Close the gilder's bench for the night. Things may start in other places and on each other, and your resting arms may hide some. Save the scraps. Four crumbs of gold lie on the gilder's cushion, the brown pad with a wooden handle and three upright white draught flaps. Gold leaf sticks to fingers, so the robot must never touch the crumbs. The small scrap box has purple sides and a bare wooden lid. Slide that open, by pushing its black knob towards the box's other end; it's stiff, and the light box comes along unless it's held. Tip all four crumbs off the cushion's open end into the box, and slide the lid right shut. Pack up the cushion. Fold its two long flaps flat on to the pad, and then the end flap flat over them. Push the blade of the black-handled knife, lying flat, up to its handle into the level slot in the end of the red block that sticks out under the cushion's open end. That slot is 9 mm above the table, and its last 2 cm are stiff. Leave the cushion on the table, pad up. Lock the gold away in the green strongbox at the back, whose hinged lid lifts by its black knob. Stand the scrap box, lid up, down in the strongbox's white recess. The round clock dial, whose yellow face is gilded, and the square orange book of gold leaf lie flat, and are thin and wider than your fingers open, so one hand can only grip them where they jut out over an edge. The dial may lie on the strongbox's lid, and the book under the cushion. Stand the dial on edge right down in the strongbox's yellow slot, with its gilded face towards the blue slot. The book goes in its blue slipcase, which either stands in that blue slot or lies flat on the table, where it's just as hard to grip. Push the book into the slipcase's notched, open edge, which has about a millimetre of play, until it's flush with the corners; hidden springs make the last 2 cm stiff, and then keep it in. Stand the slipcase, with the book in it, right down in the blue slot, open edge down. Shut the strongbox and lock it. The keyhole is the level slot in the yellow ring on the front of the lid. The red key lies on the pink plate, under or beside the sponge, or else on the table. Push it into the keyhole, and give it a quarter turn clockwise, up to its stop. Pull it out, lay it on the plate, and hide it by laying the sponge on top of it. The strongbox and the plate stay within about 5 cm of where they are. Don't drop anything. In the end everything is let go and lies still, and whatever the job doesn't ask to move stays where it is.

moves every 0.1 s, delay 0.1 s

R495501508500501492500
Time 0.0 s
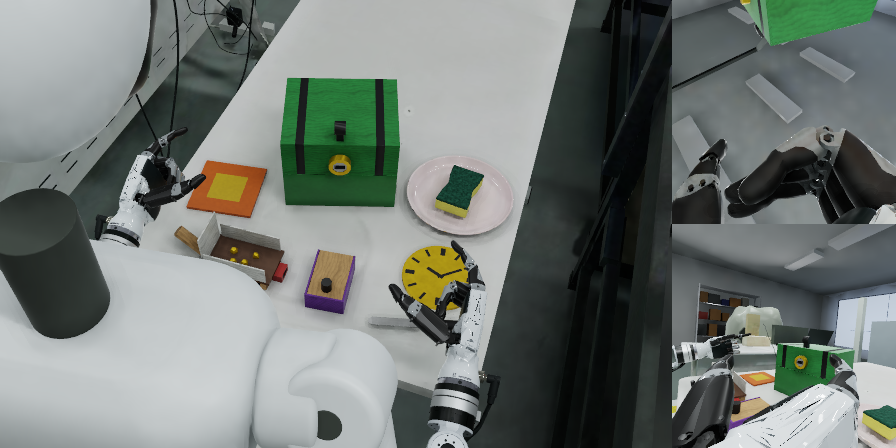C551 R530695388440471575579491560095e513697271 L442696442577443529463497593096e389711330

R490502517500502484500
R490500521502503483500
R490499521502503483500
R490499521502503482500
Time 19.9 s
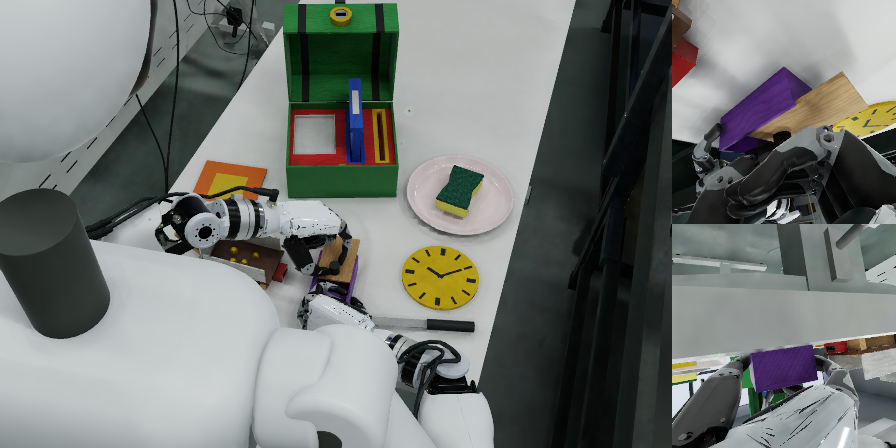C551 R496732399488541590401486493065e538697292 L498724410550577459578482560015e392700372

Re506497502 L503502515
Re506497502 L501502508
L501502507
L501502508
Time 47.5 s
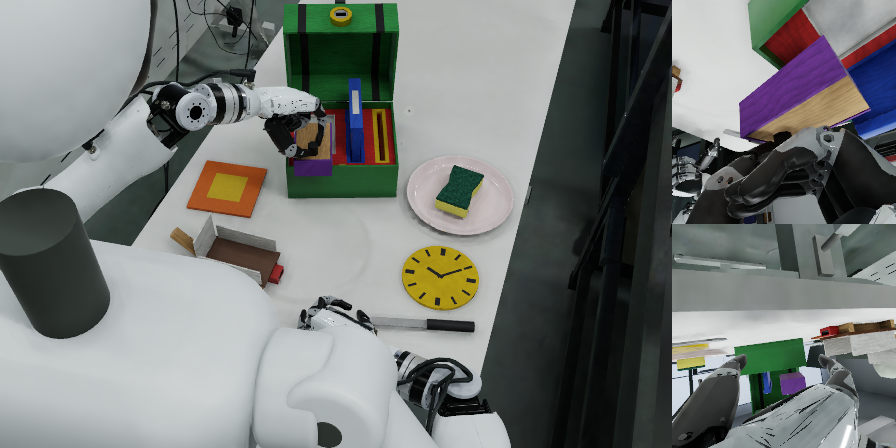C551 R497726388487541590401486492075e542689283 L489700450556578472562483577015e397682392

L499497527
L500498524
L501501525
L499500524
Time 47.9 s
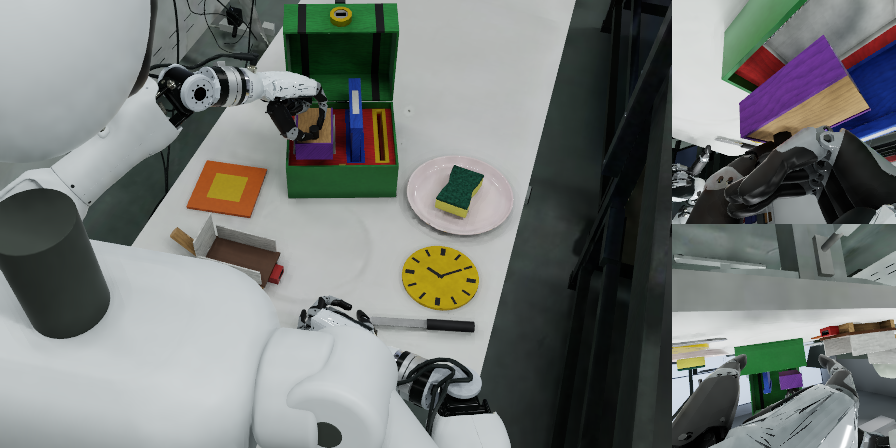C551 R497726388487541590401486492075e542689283 L489701461556578472562483577015e400677395

L500501518
L500503515
L500504512
L501501507
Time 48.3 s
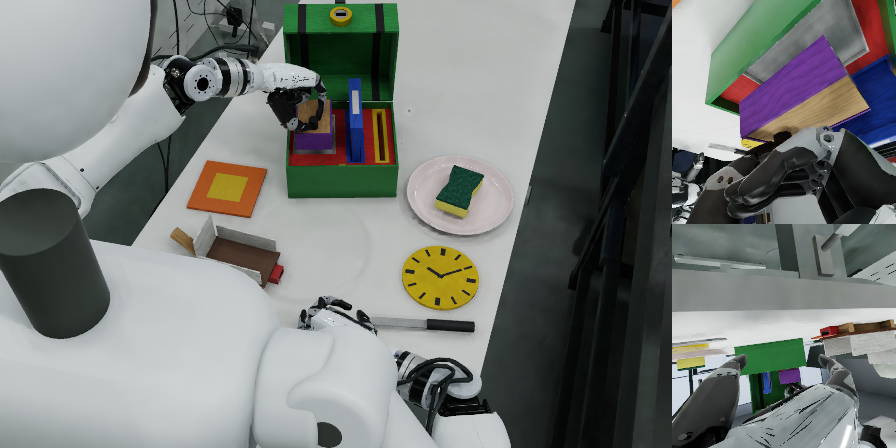C551 R497726388487541590401486492075e542689283 L489703468557578472562483577015e403673397

L501501505
L501502506
L500503506
L500502505
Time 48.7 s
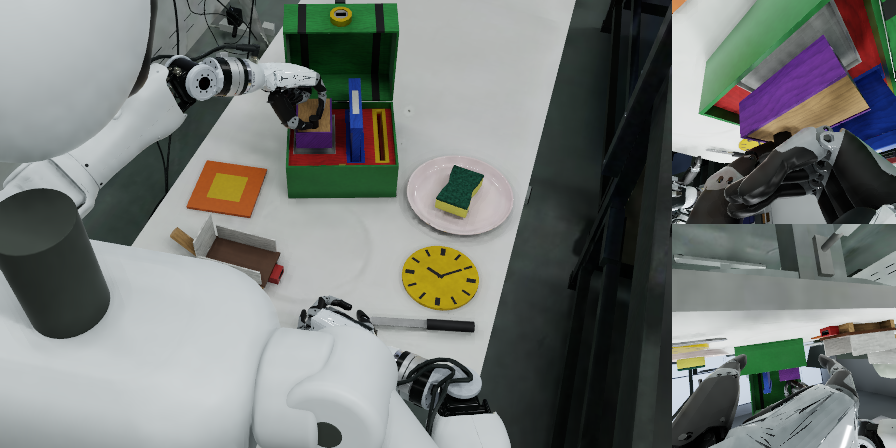C551 R497726388487541590401486492075e542689283 L489704470557578472561482577015e405672398

L501502505
L501502506e501492504
L501501504e499493504
L498499503
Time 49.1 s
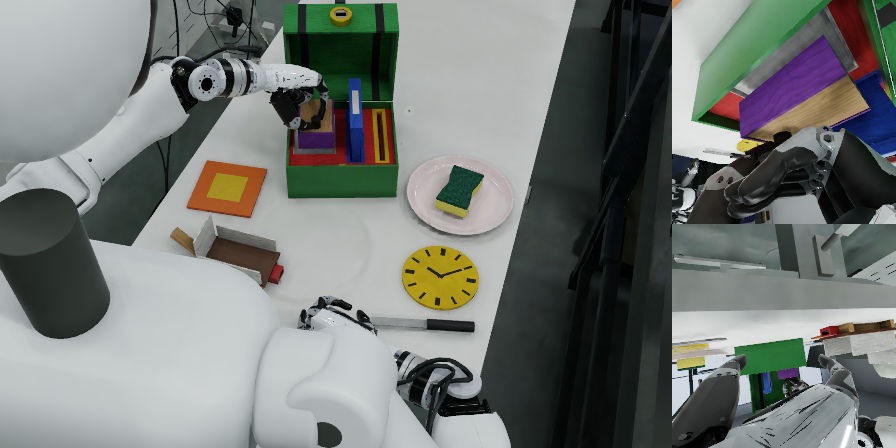C551 R497726388487541590401486492075e542689283 L489706471557577472562482577015e406670399

L498499502
L498499502
L499499502
L499499502
L499499502
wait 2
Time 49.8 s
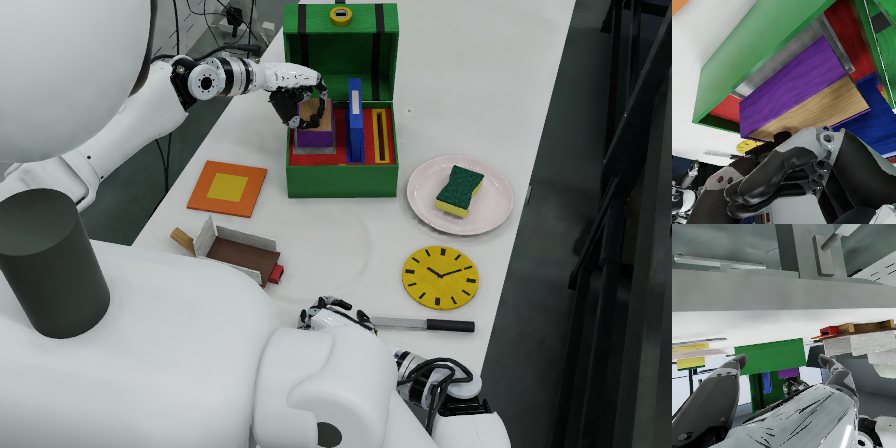C551 R497726388487541590401486492075e542689283 L489706472557578473561482577015e406669399

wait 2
L500503499
L499506499502501499490
L499506499
L499507499
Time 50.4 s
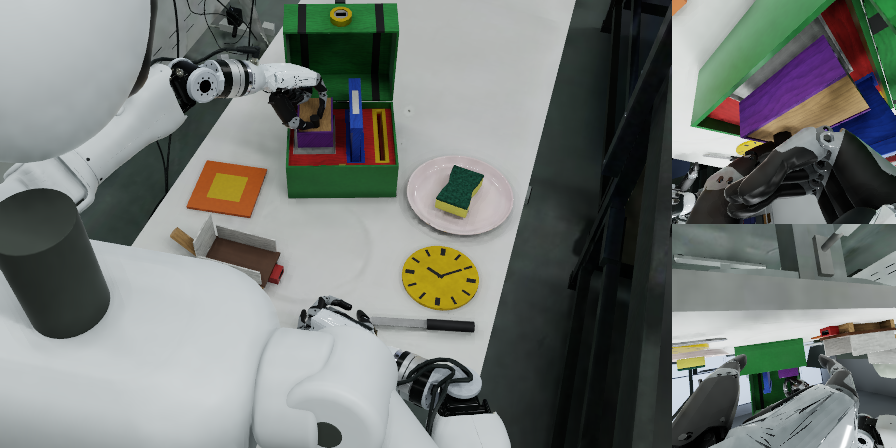C551 R497726388487541590401486492075e542689283 L489706472558577473562480576015e405670399

L500507499
L500509499
L501509498
L501506498
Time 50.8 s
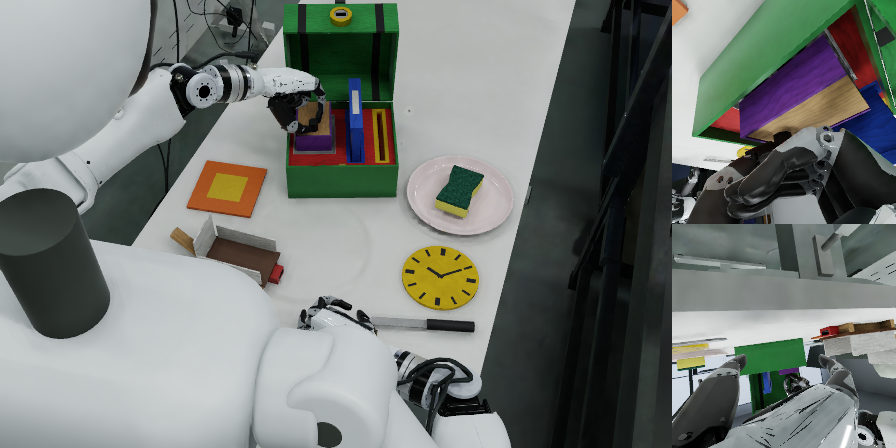C551 R497726388487541590401486492075e542689283 L488709472558577474562480576015e405671399

L501504498
L501502499
L501502499
L501502499
L500502499
L500500500
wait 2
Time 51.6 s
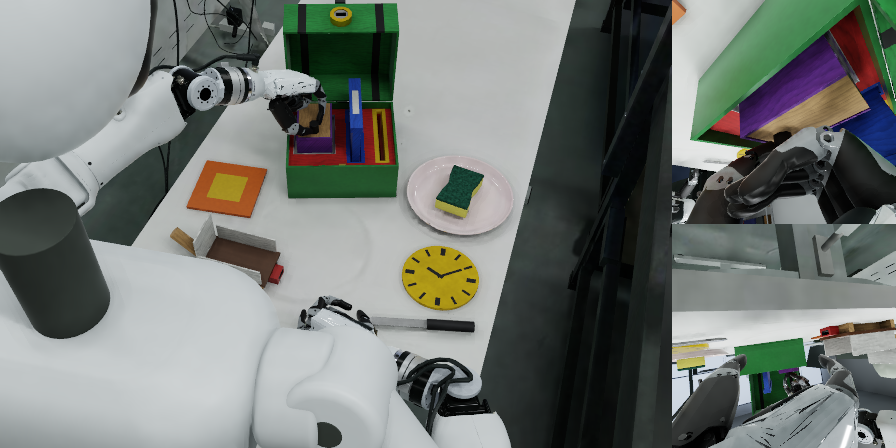C551 R497725388487541590401486492075e542689283 L489709472558577474562480576015e406671398

hold
L500500500500500500520
L500500500500500500520
L500500500500500500512
hold
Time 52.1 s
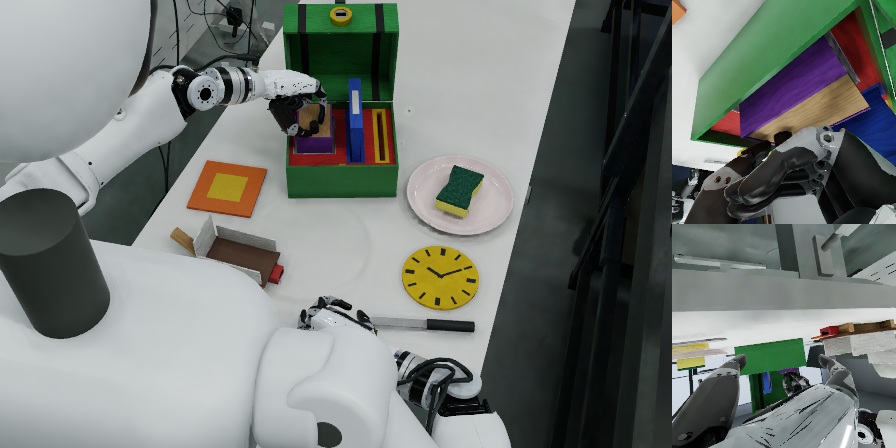C551 R497725388487541590401486492075e542689283 L489709472557578474562480576022e406671399

hold
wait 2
L495483492500499500500
L491466484500497500500
L487478477501495500500
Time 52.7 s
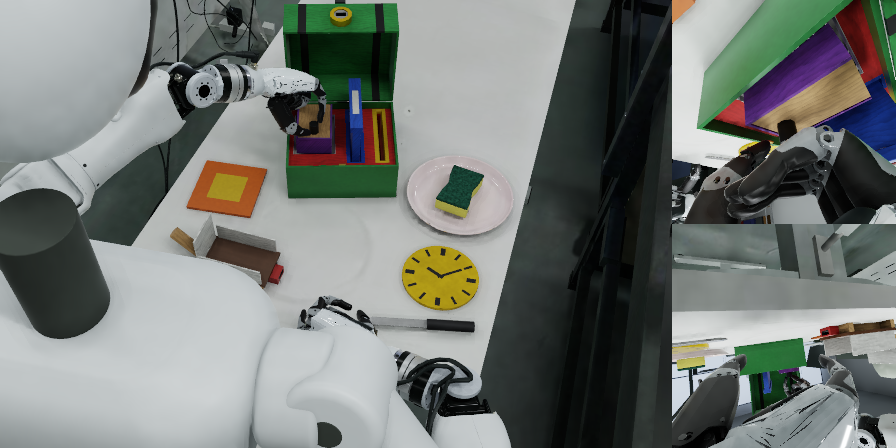C551 R497725388487541590401486492075e542689283 L488705470557578474561481577024e402673398

L486500470501493501500
L484512466501492503500
L491508478501495502500
L491508478500495501500
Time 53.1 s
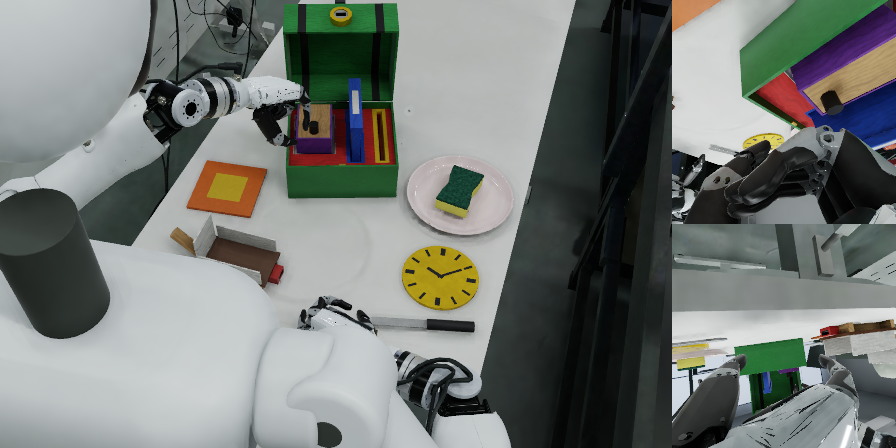C551 R497725388487541590401486492075e542689283 L483703459558579481553480582024e392681392

L487508472500493502500
L487511465500493502500
L491508477500495501500
L491509476500495502500
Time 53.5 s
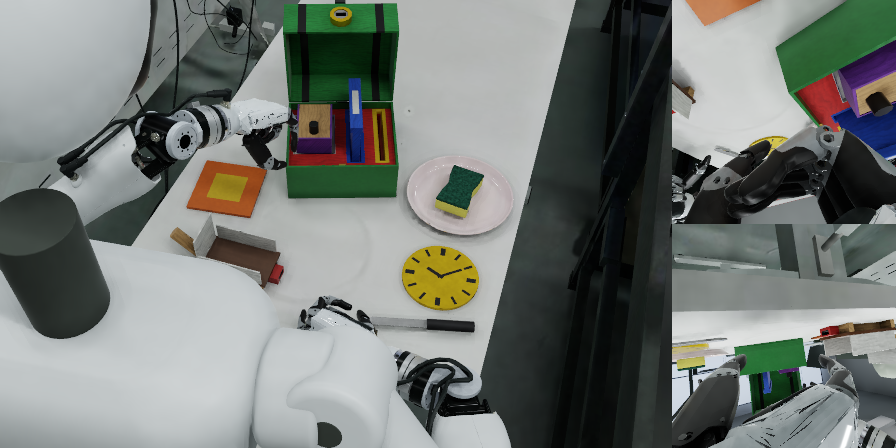C551 R497725388487541590401486492075e542689283 L479705448558581488546481587024e387687387

L487509472501492502500
L488511465500493502500
L492509476500496502500
L492508476500495502500e500515482
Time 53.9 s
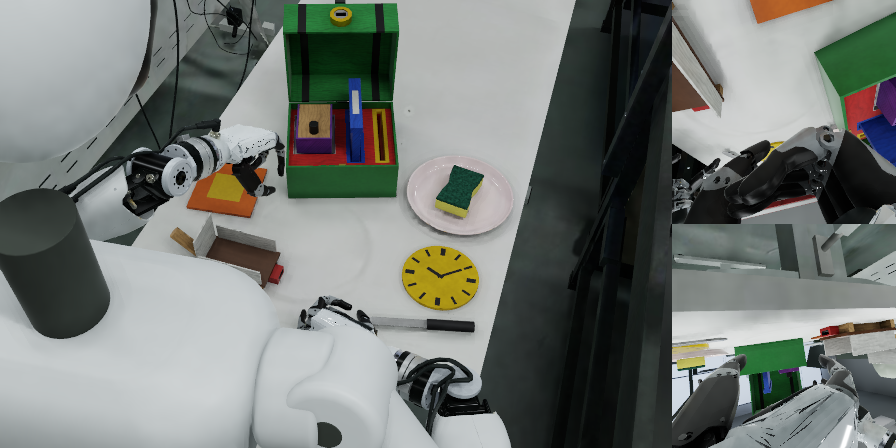C551 R497725388487541590401486492075e542689283 L474708438557582494537481591024e384692382

L488508471501492502500e501519476
L490510465499493501500
L493508475499496501500
L494506480500497501500e503514479
